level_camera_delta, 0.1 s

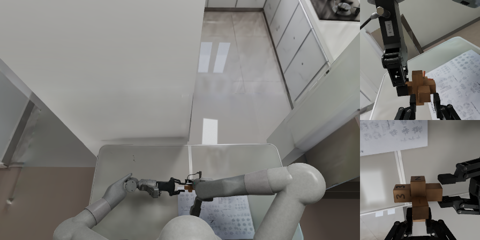R 58 1126 258, -18 93 33, -98 -19 -1, 18. L 11 1143 230, 100 7 -4, -7 39 -92, 27. Camera 1342, 0 88 48, 100 0 0

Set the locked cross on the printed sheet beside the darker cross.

R500500500500500500485 L507500499500500500501
